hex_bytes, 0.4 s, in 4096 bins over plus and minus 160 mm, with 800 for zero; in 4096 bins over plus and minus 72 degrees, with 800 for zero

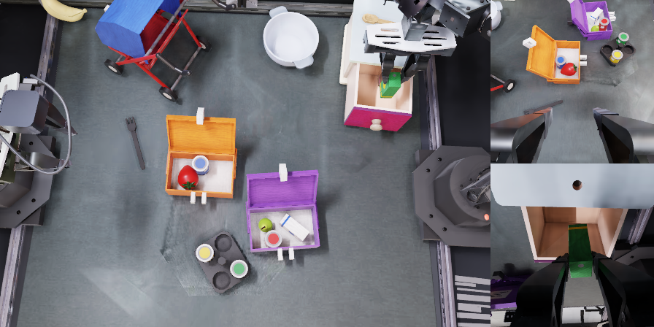R 289 798 384, -1 98 -22, 100 0 -5, 22. L -270 676 209, 62 78 -1, -2 1 -100, 42. Camera 939, 1 97 26, 100 -1 0

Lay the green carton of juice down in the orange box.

60657C55780291F80EFFF80080080080080080054F
